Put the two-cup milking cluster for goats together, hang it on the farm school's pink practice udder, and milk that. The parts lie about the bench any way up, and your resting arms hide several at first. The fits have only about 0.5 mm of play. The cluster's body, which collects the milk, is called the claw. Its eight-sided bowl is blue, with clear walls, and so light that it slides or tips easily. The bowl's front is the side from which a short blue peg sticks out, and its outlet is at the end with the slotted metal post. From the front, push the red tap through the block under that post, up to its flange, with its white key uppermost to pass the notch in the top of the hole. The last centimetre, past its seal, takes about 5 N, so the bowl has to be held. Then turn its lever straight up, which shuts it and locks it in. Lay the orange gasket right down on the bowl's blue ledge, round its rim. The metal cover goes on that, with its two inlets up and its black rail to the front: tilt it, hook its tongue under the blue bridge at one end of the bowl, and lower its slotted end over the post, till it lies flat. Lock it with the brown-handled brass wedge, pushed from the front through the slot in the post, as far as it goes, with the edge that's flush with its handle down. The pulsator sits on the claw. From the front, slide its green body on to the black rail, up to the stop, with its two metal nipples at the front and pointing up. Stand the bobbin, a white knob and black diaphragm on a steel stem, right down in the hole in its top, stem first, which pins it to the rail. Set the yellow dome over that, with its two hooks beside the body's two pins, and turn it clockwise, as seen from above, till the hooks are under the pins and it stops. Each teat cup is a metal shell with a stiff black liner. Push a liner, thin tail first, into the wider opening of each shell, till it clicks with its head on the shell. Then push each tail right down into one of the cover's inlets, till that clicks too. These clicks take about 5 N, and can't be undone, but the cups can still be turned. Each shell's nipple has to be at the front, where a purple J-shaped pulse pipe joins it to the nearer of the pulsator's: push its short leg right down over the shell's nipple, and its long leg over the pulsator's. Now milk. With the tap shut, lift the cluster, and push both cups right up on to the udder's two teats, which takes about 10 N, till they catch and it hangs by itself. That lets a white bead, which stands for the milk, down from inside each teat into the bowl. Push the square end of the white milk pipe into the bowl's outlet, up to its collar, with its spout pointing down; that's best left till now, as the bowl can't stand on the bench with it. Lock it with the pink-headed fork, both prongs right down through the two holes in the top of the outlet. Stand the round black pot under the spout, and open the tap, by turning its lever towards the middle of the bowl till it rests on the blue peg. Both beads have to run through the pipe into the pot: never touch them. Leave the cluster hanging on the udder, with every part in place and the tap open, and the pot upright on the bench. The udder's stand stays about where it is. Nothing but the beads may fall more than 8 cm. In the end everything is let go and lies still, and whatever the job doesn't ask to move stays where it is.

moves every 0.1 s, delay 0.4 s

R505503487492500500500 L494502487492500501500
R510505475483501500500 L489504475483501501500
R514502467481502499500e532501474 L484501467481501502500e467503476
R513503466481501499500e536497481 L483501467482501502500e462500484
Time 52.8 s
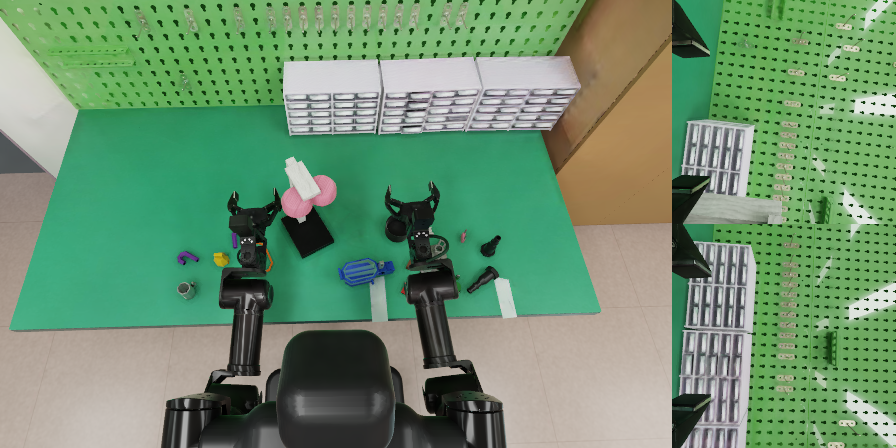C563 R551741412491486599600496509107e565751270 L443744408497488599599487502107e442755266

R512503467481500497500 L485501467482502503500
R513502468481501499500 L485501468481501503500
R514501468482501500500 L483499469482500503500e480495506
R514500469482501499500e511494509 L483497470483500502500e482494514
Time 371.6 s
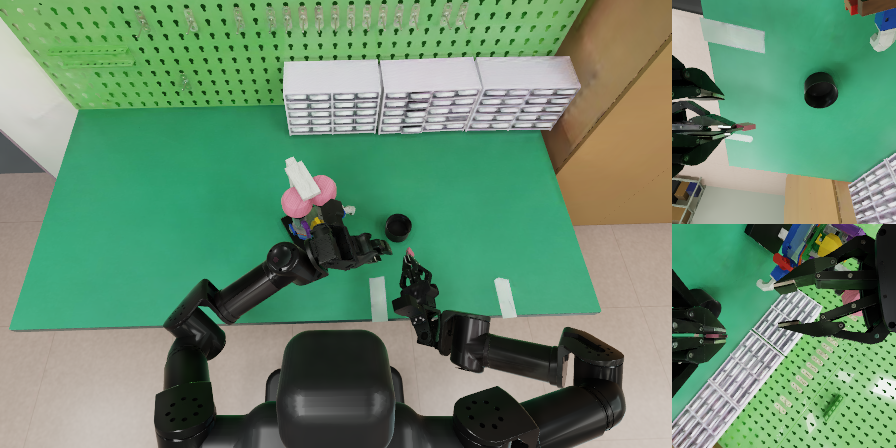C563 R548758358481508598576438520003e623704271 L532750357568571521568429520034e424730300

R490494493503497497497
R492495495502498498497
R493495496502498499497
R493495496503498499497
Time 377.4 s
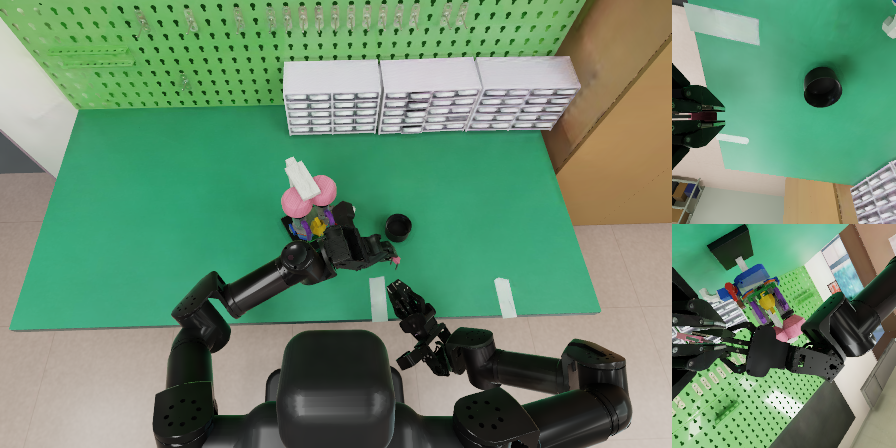C563 R536751337440477577551415514016e624703268 L539757359567571521568429520009e427727304

R498499501505496498500 L489483493503502495492
R496499499508493497500 L486476489504503493492
R497499500509491496500 L481470489505502493492
R498499501505495498500 L488482493503501496492
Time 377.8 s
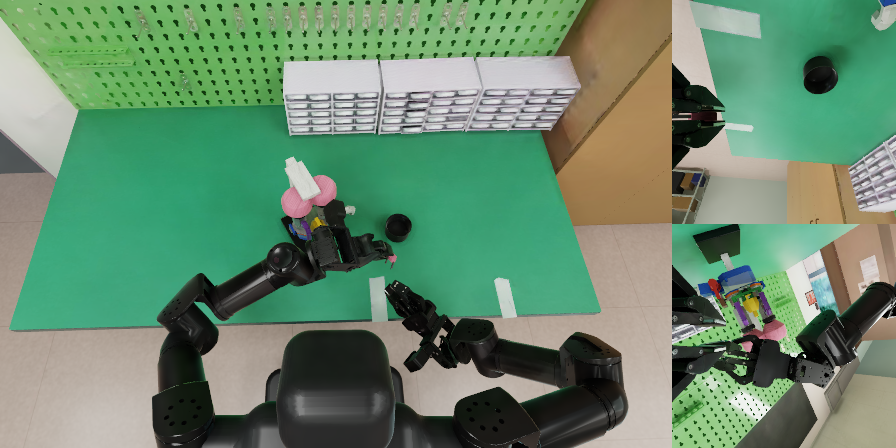C563 R535751336430471565545411509020e623703270 L535747357573564523563424515009e420727302

R498498501506495498500 L486485491504503494492
R495498499508493497500 L480483486505505492492
R495498501509492496500 L474481486506504492492
R493497500510491496500 L472486483507506491492
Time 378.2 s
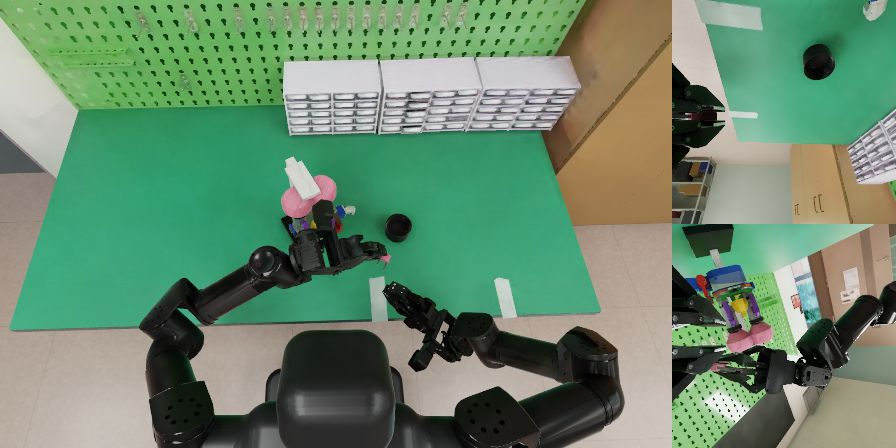C563 R533751335423469555540409505020e622704273 L529738353579557524557418508009e412726298

R493497500510491496500e496503507 L470492480507508491492
R493497501509492497500e496503506 L471498485505506493492
R492498500508493497500 L473507485504507494492e479497478
R489498498508492496500 L473515484504508495492e481498479
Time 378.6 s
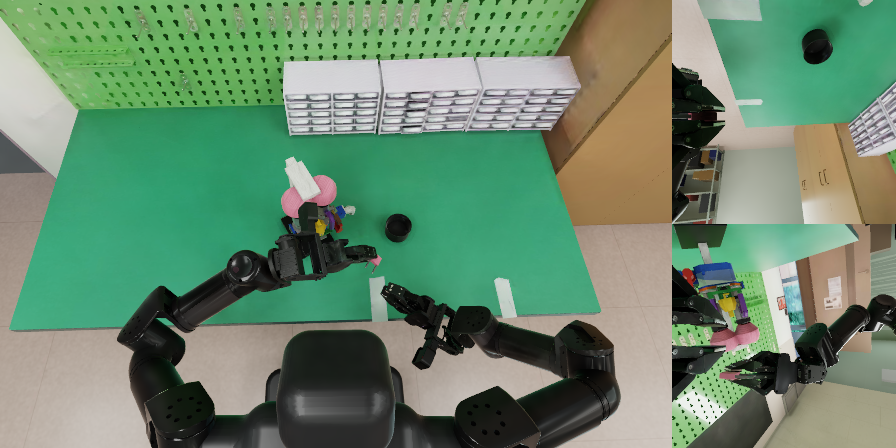C563 R531751333416467543536407499020e621704275 L522730347586545523547412497009e403724293

R489495499509492496500 L472520485503508495492
R485494501509492497500 L474523487502508496492
R483494501509492497500 L478527489501506497492
R483493500508493497500 L482524491500505498492
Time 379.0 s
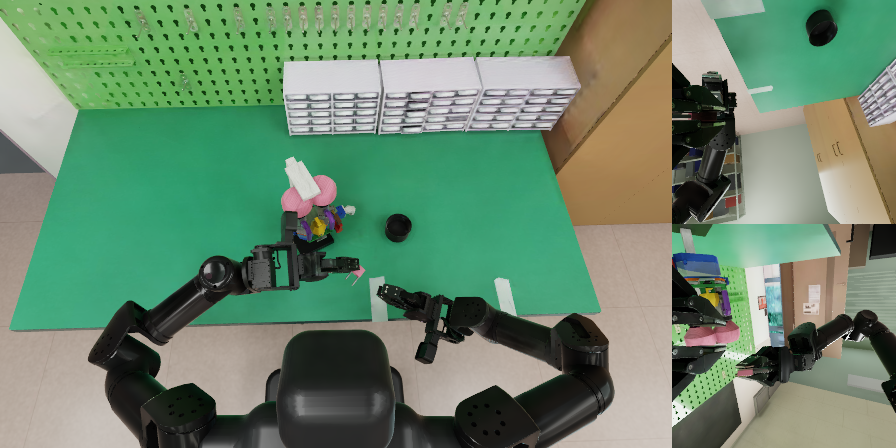C563 R528750332410467528532406491020e619705278 L511729340593533516536408483008e392722284

R487494501506494498500 L485520492500505498492
R486494500505495498500 L492510497
R486495500505495498500 L497504500
R487495500505496499500
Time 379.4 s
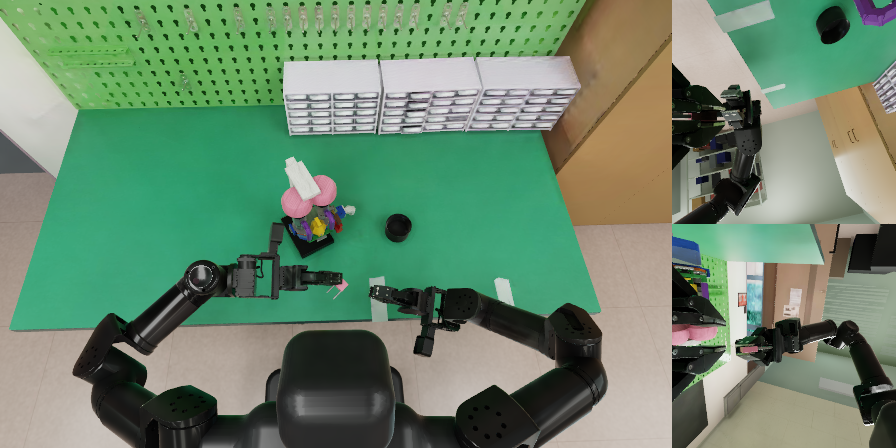C563 R522748331406469514528406483020e617705283 L502738334596527506528407476008e387721278

R489496501504497499500
R492497501503497499500
R493496501503497499500
R493496501503498499500
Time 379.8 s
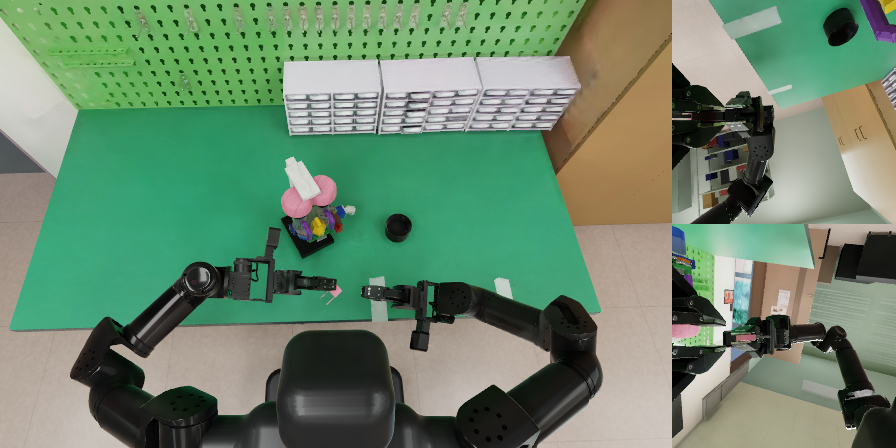C563 R517747330404471505527406479020e615704286 L499741332597526503526407475008e386721277

R492497501503498499500
R493497500502498500500
R496497501
R499499501
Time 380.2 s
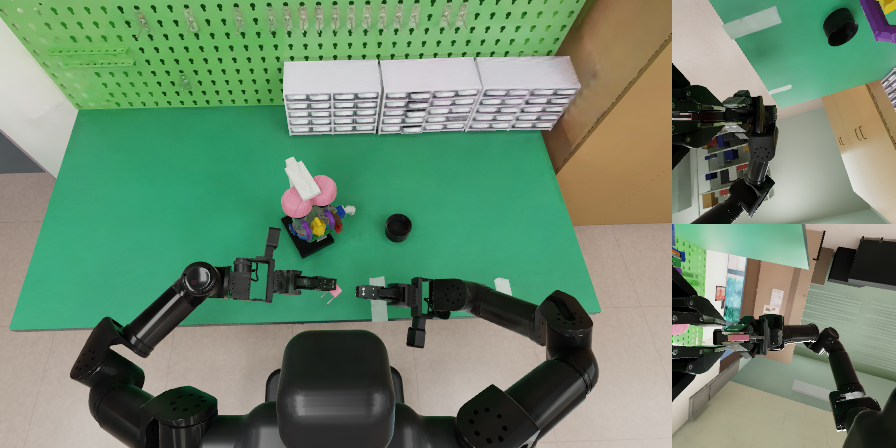C563 R514746330404473500526407476020e613704288 L499741332597526503526407475009e386721277

hold
hold
hold
hold
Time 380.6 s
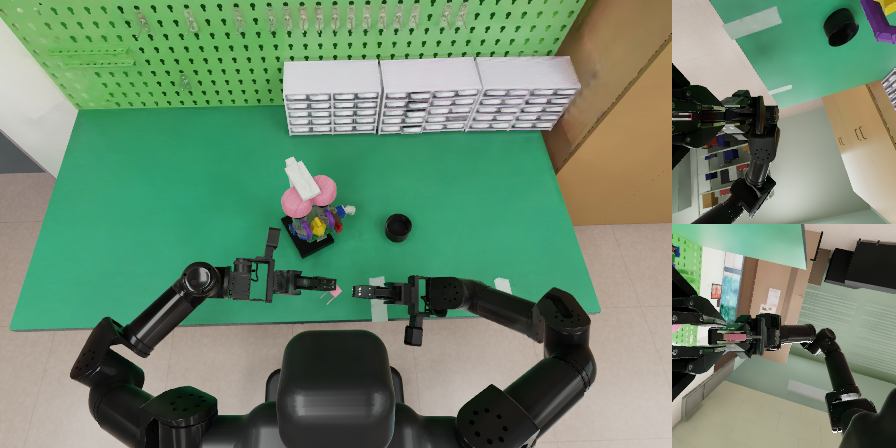C563 R512745330404473497526407474020e612704289 L499741332597526503526407475009e386721277

hold
R493497500
R487495500
R485494499
R488496499
R490497499
R491497499
R491497499
R492497499
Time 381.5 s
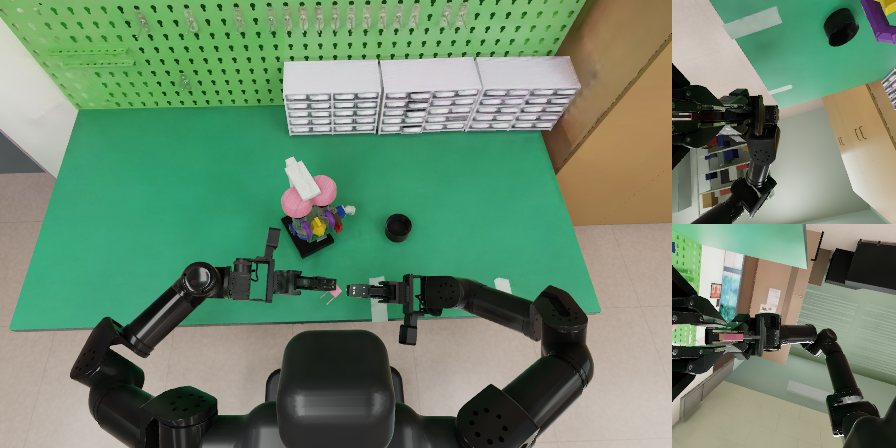C563 R508744330404474497526407474020e611705290 L499741332597526503526407475009e386721277

R492497499500499500500
R494498499
R496498499500500500479
R499499499500500500479
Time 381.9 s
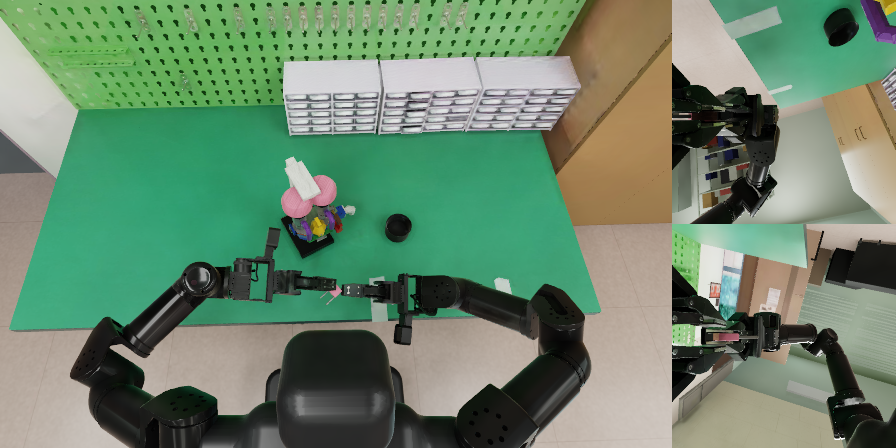C563 R504743330404474497526407474020e610705291 L499741332597526503526407475009e386721277

R500499500500500500488
R500500500500500500492
R500500500500500500492
R500500500500500500492
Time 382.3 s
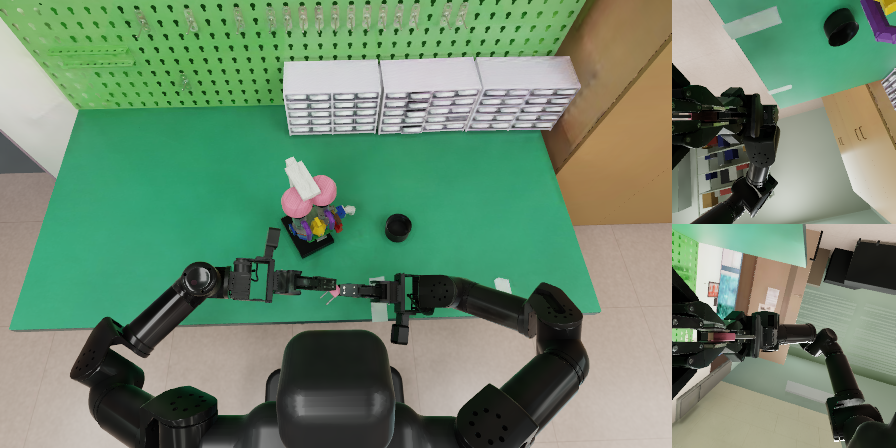C563 R502743330404474496526407474010e610705292 L499741332597526503526407475009e386721277

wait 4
L500500500500500500514
L500500500500500500514
L500500500500500500511
hold
hold
hold
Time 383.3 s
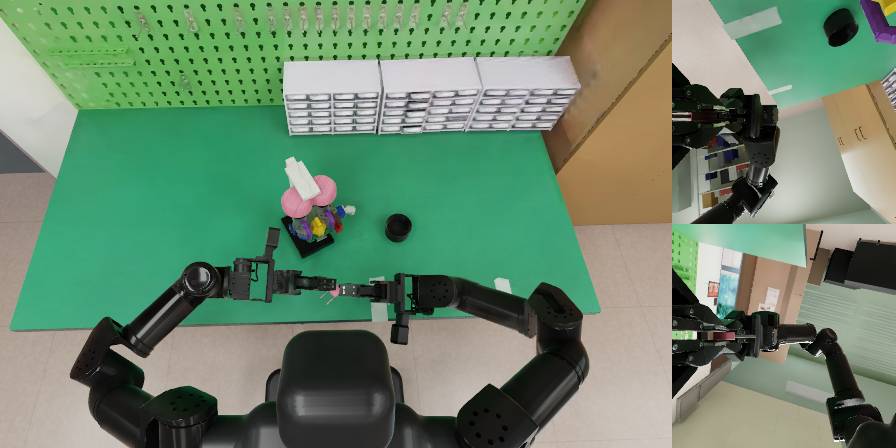C563 R502742330404474496526407474008e610705292 L499741332597526503526407475014e386721277

hold
L486496499
L471492499
L476496501
R497506506504499493492 L491500501
R493511512508499486492
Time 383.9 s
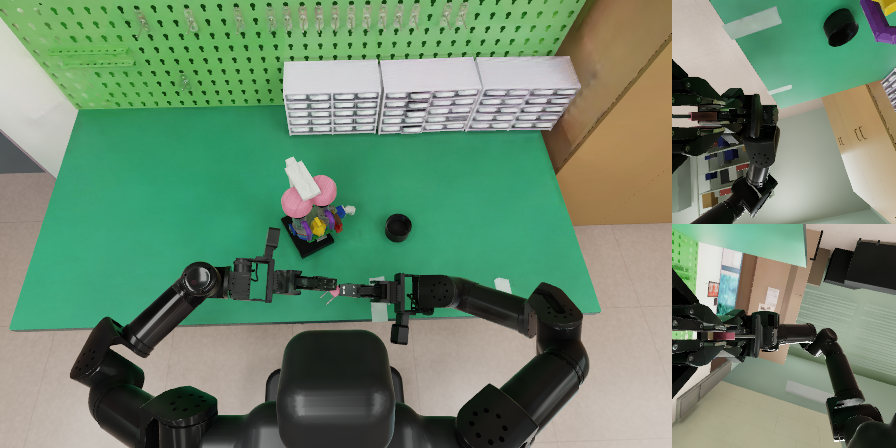C563 R502742330404474496526407474008e610705292 L498741332597525503525407475021e386720276

R493511517510499484492
R495510518510499484492
R500510521510501483492
R503509523510501484492
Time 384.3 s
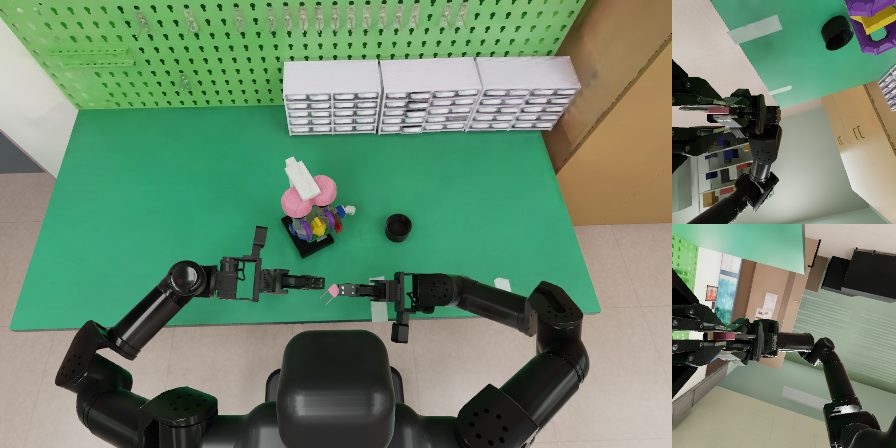C563 R501745331402481495520407471008e609704293 L492739332597526503526407475021e382717274

R507507526511502484492
R510506529511503484492
R513504531511504485492
R515504534511506485492
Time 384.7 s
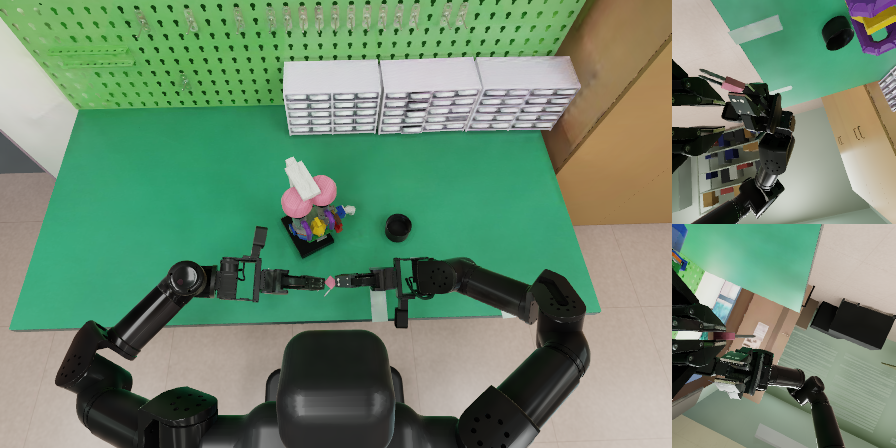C563 R500750338400505494498410457008e608699296 L492739332597526503526407475021e382717274

R516502535511507485492
R517501535511507486492
R512499523507504491492
R511498522506504492492 L485503502502499502500
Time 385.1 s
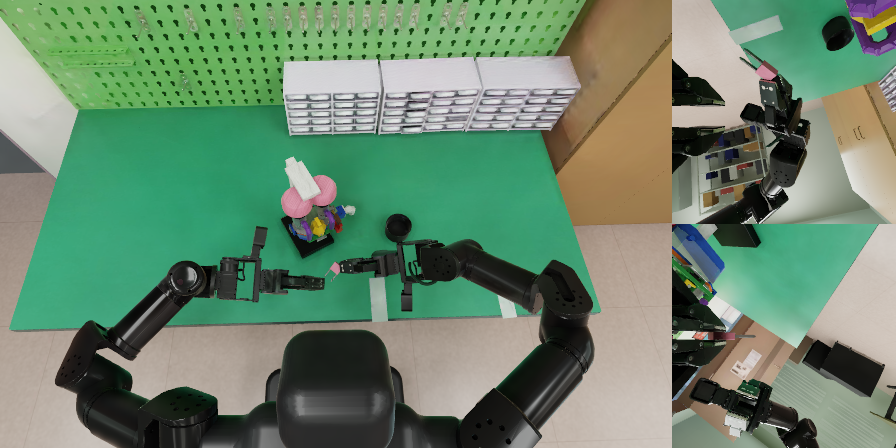C563 R504753350404528502476420444008e608693298 L492739332597526503526407475021e382717274

R513500528507506490492e499498501 L471507504503499503500
R511499526507506492492e499499501 L471507504503498503500
R509498524506506493492 L473511506504498504500
R511500525506506491492 L471515506506498505500
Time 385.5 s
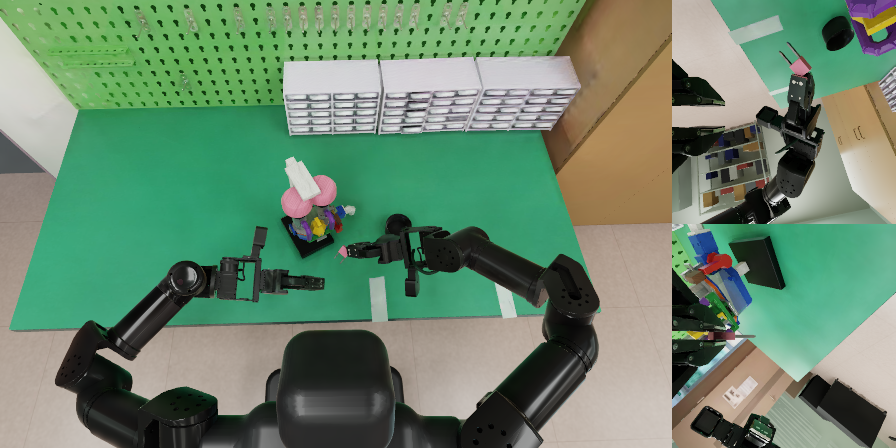C563 R509754362411543513459433438008e608689299 L491740332596526503526407475021e382716274

R511497526507506491492 L471515507505498504500
R507497526507507491492 L470515506505498504500
R505497528507508491492 L469517507506497505500
R502497526506507493492 L470516507505497505500
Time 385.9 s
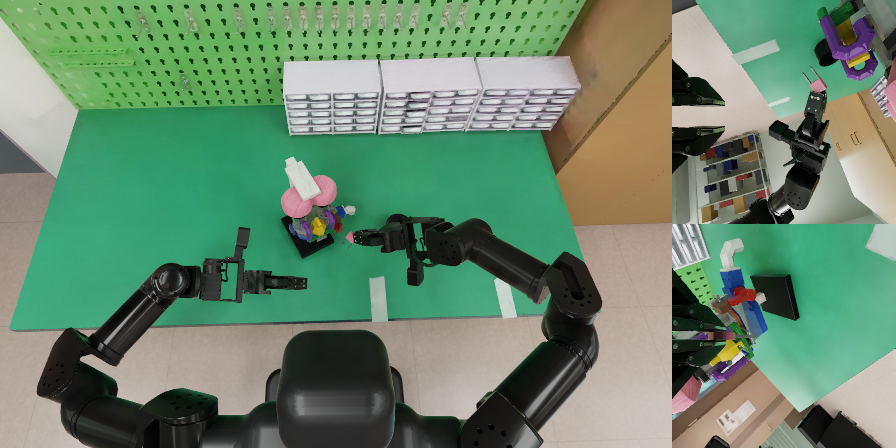C563 R514754372418552526446446436008e608688300 L479743334595531507531410470021e378711269

R496499526506507493492 L471516506505498505500
R490502526506508492492 L469517507506498505500
R485501523506507492492 L471516506505497505500
R482504521505507493492 L472515505504497505500
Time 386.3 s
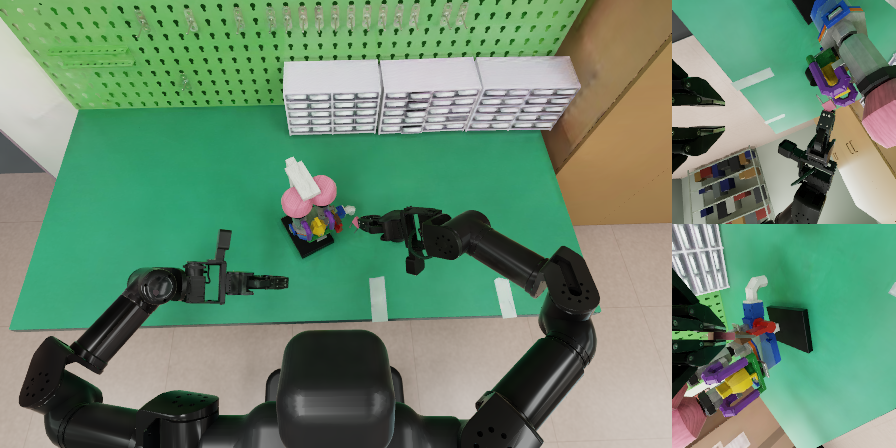C563 R517753383429558539433459438008e605686302 L467750337593536513538415464021e374706265

R481505519504506495492 L475513505504498504500
R482507514503505496492 L478512505504499503500
R486507511503504496492e485510508 L483510503503499502500
R489506507502503497492 L488508502502499502500
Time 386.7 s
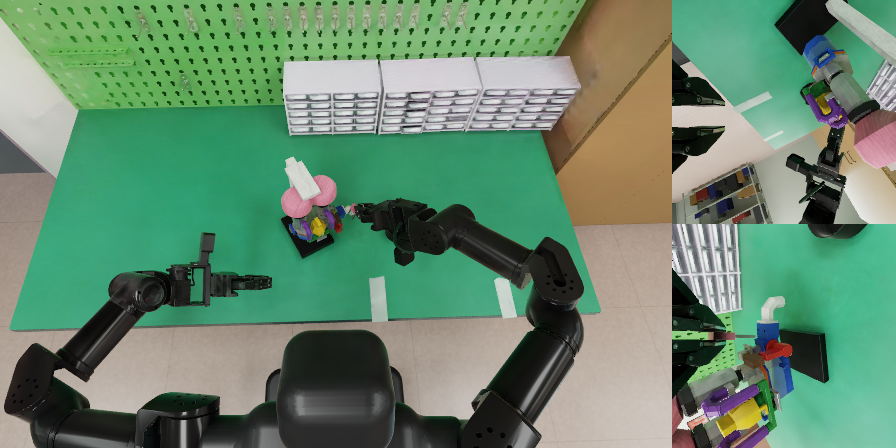C563 R514754394441562552422473444008e600686306 L455756339589541519545421458021e372702261

R493509504 L494505500
R496511502 L499502500
R498511501
R498511500
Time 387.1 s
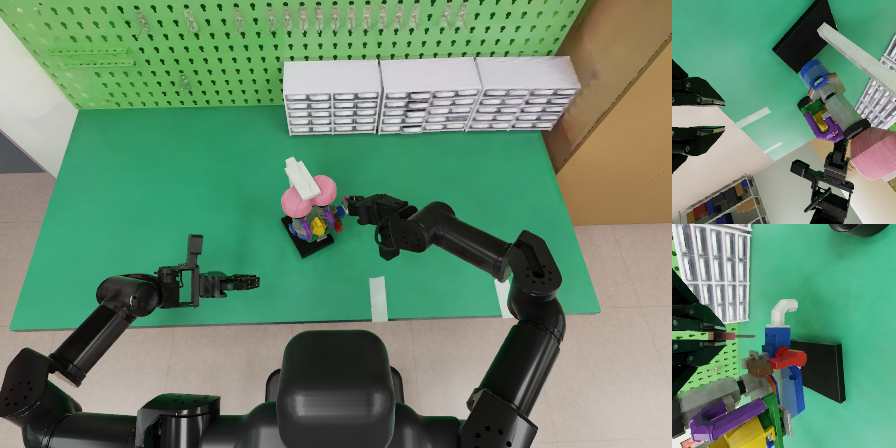C563 R509755400449562560416482448008e593688311 L447760341587543522549425455021e371699259

R499511500500501499492
R499511501
R498510500
R499507500
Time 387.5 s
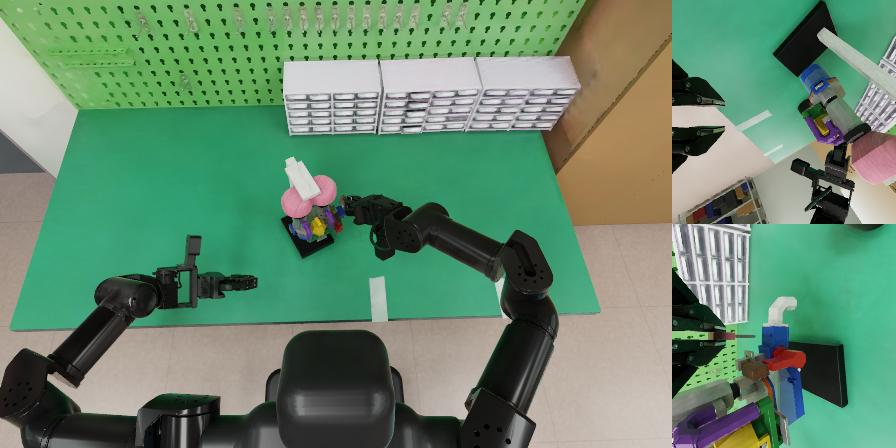C563 R507758401450562561416482449008e591691312 L446761341587544523549426455021e371699259

R500504499
R500503499
R500503499
R500503499
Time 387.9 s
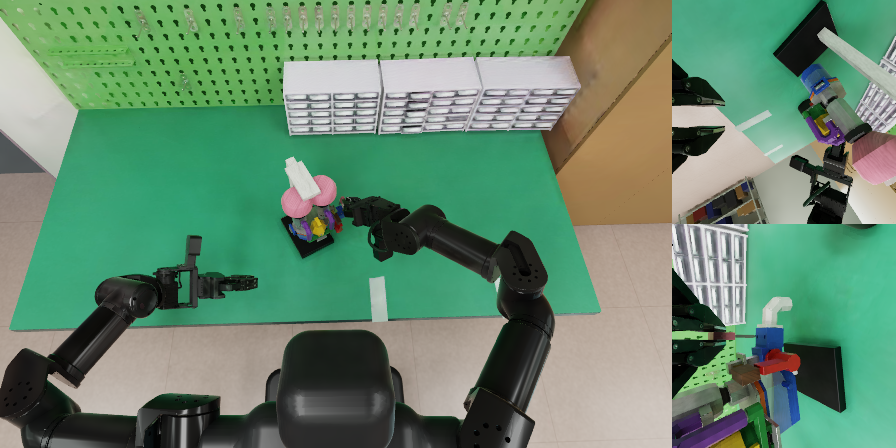C563 R507760402451562561415483450008e589692312 L446761341587544523549426455021e371699259

R500503499
R500502499
hold
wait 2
R500503500499501499492
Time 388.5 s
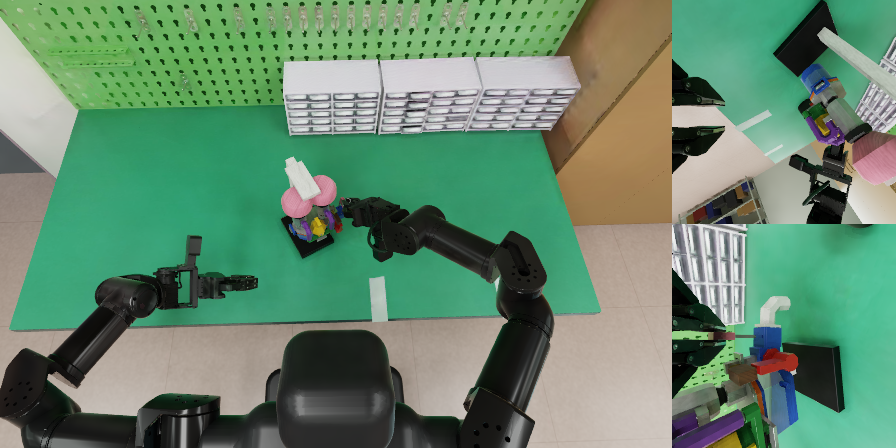C563 R507761402451562561415483450008e589692312 L446761341587544523549426455021e371699259

R500505500499503499492
R499506500
R498506499
R498505500
R499506500
R499504499
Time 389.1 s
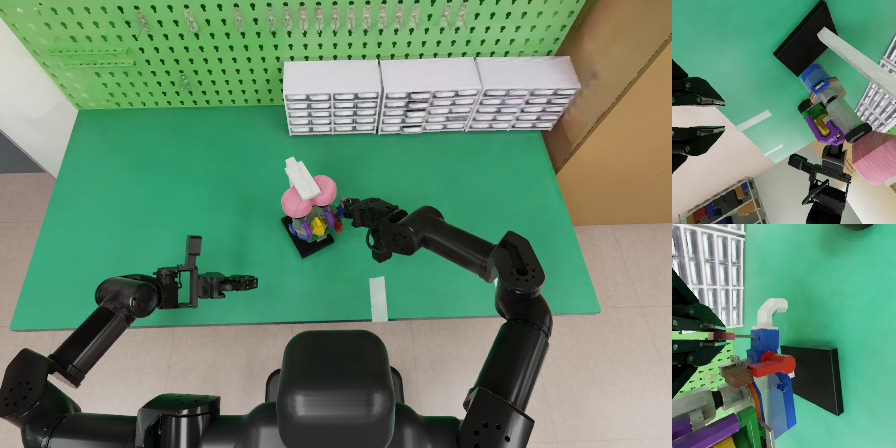C563 R507762402454563562414484452008e588693312 L446761341587544523549426455021e371699259

R500504498
R500504498
R500504498
R500504498
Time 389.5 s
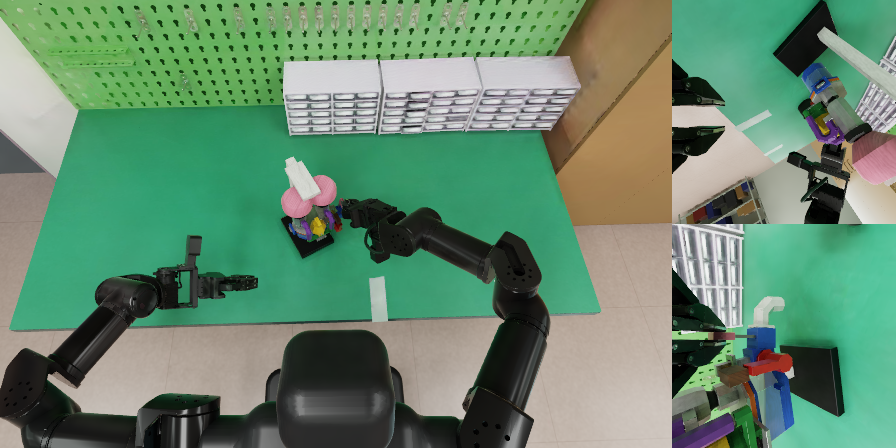C563 R506763402453563563414483452008e588694313 L446761341587544523549426455021e371699259

R500504497
R501504497
R501503498
R501503498
R501503498
R501503498
R501503498
R501503499
R501503499
R501503499
R501503499
R501502499
R502498499
R503493499
R503493499
R502493502
R500493504
R500493504
R500493504
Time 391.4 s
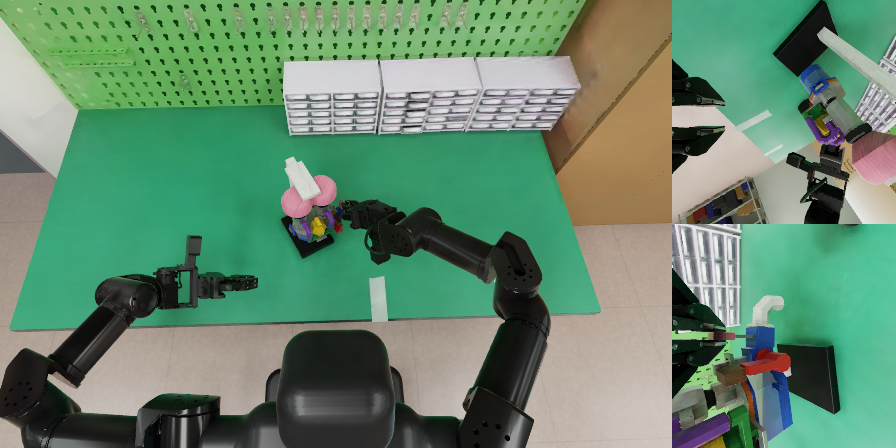C563 R506764401454564561414483452008e588693312 L446761341587544523549426455021e371699259

R500493504
R500495503
R500496502
R500497502
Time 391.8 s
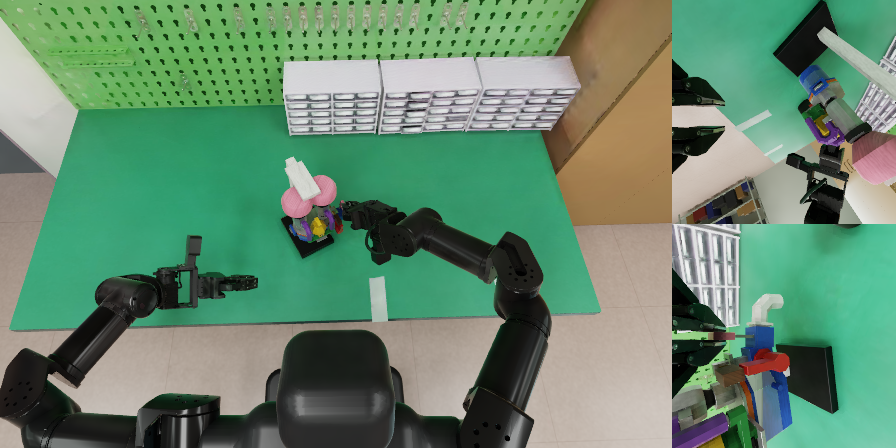C563 R506764401454564561414483452008e588693312 L446761341587544523549426455021e371699259

R500498501
hold
hold
hold
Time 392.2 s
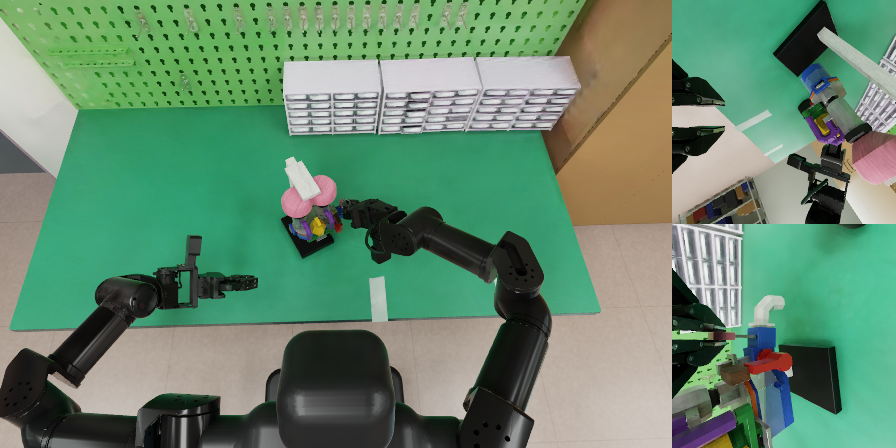C563 R506763402454564562414483452008e588693312 L446761341587544523549426455021e371699259

R500501500500501499492
R500503500501503498492
R498503499501500500492
R497505497500496502492
R499505499499499501492
R502506501497503499492
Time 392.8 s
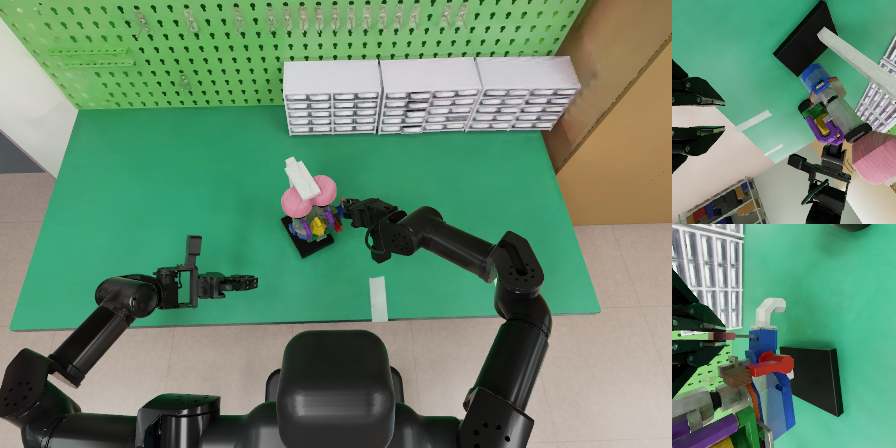C563 R507762402455564563413485454008e588693312 L446761341587544523549426455021e371699259

R500505500498501498492
R498503500501497497492
R499504499502499499492
R500505498501503501492
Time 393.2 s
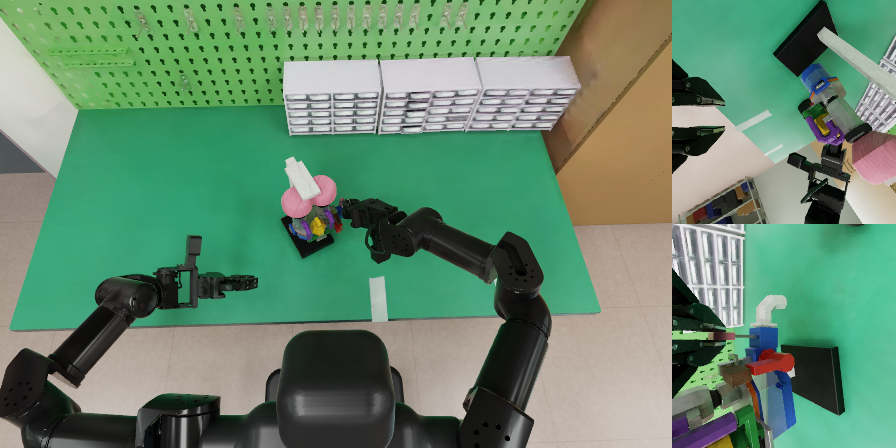C563 R506763402454563562413483453008e588693312 L446761341587544523549426455021e371699259

R500506496
R500505496
R500504497
R500504497
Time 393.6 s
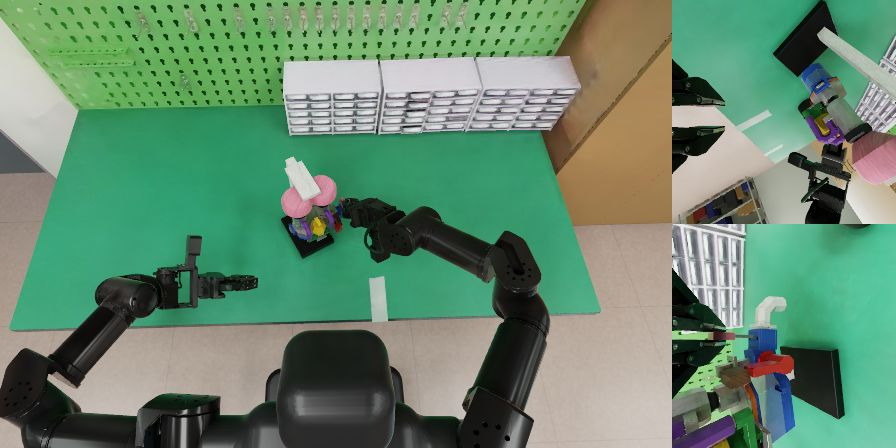C563 R506763403455563563413485453008e587693313 L446761341587544523549426455021e371699259

R500504497
R500504497
R500504498
R500504498
R500503498
R501503499
R500503499
R500503499
R500502499
R501502499
R501502499
R501502499
R500502499
R500502499
R501502499
R501500499499499500492
R501498500499497500492
R502495501499497500492
R503492502500497501492
R502492502
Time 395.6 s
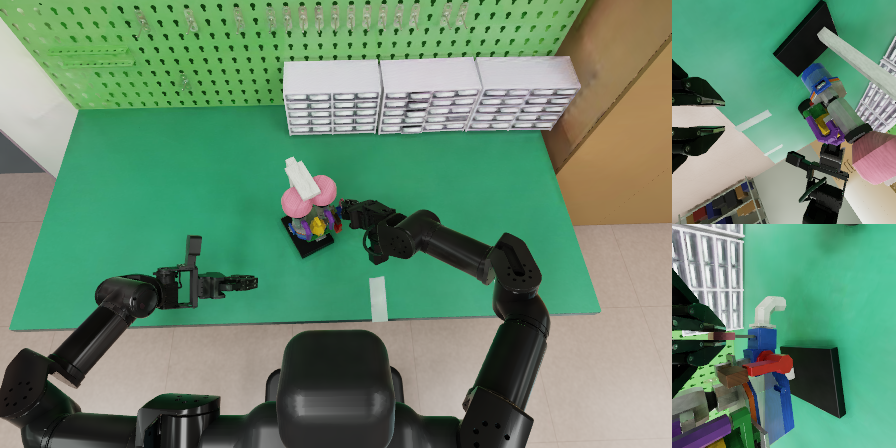C563 R506764402455562564413484454008e588694312 L446761341587544523549426455021e371699259

R502493504
R500492504
R499492504
R500492505
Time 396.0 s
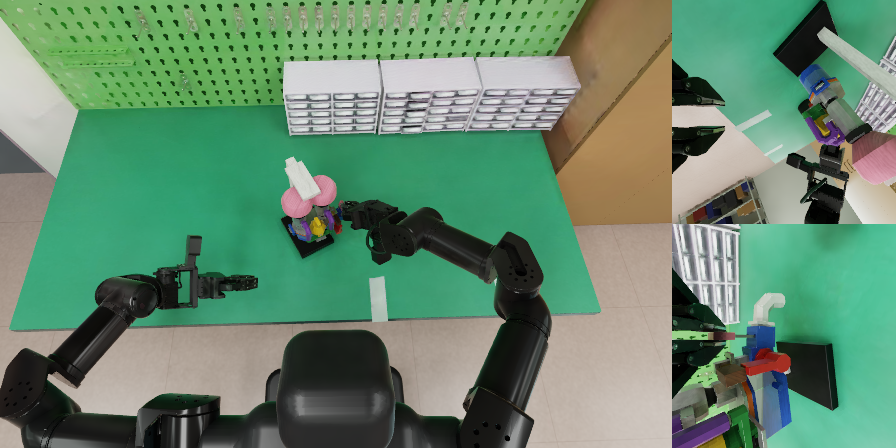C563 R506764401452564560415482451008e588693312 L446761341587544523549426455021e371699259

R500492505
R500494504
R500496503
R500497502
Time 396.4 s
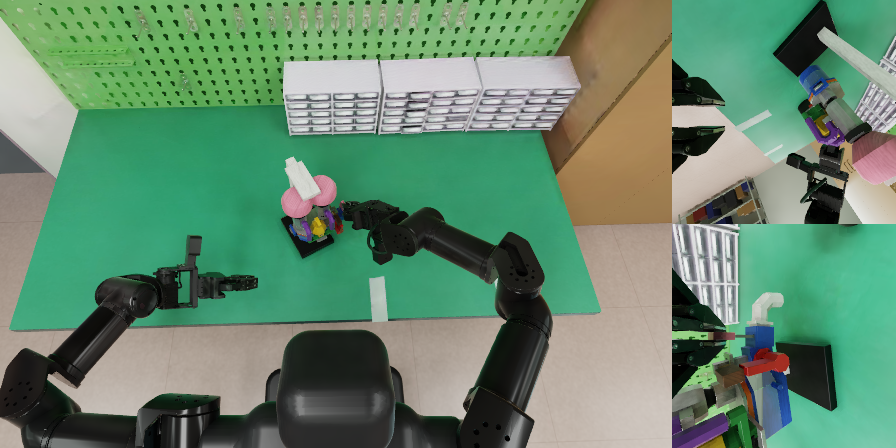C563 R507764401452564560415482451008e589693312 L446761341587544523549426455021e371699259

R500498501
hold
hold
hold
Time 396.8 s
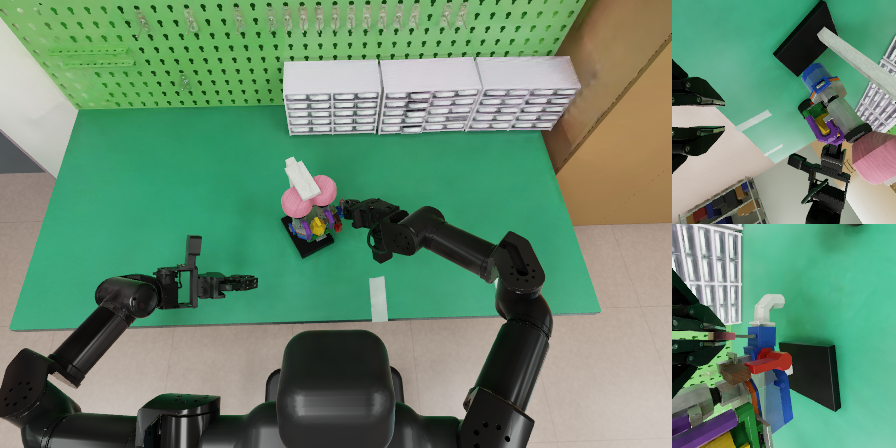C563 R506763401451563560415482450008e589693312 L446761341587544523549426455021e371699259

hold
R500502499500504498492
R501503499500507497492
R496503497498501499492
R494505498497496500492
R498504501499499499492
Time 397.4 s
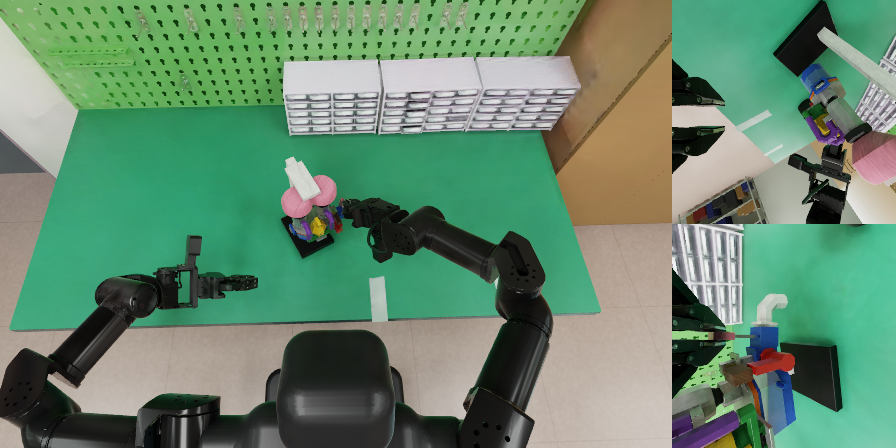C563 R507762402453563562414483452008e589693312 L446761341587544523549426455021e371699259

R499503500501503497492
R498504496501500499492
R496505494501496502492
R499507497499499502492
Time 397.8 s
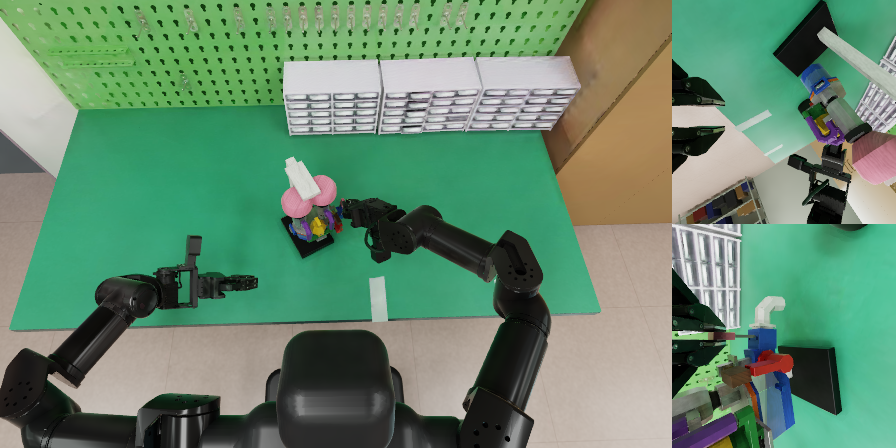C563 R507763402455565562413484454008e588693313 L446761341587544523549426455021e371699259

R500507498497503501492
R498504499497503500492
R497503498
R498503497
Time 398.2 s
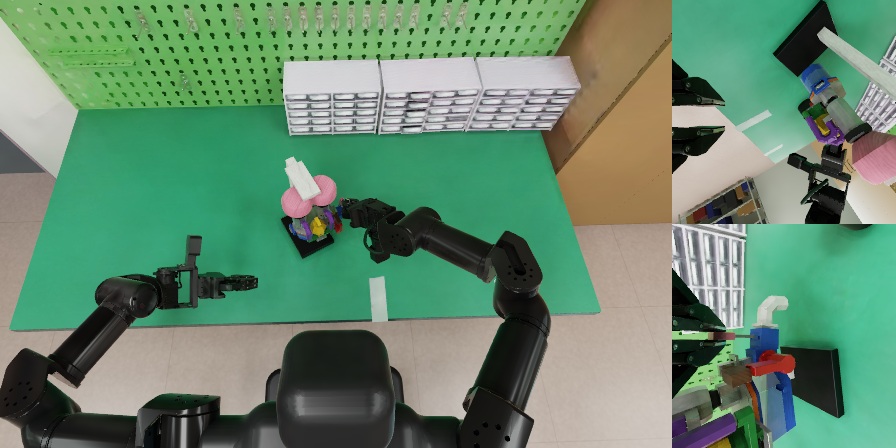C563 R506763402455563563413485453008e588693313 L446761341587544523549426455021e371699259

R498503497
R498503498
R498503498
R499503498
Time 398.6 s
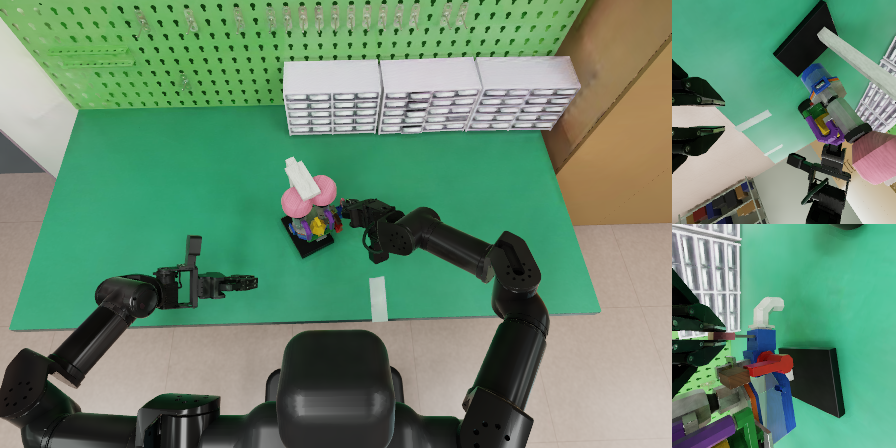C563 R507764402457564563412484456008e587694313 L446761341587544523549426455021e371699259

R499503498
R500502498
R500502498
R500502499
R500502499
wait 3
R501499500500498499492
R501497500500497499492
R502494501502496501492
R502492502503496503492
R504492503502498502492
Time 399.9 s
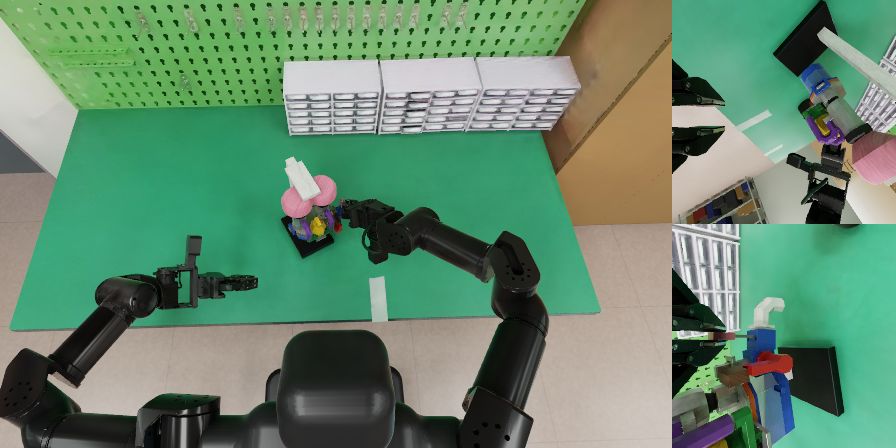C563 R506764402456565562412483455008e587694313 L446761341587544523549426455021e371699259

R502493504
R501493504
R501492505
R500493505
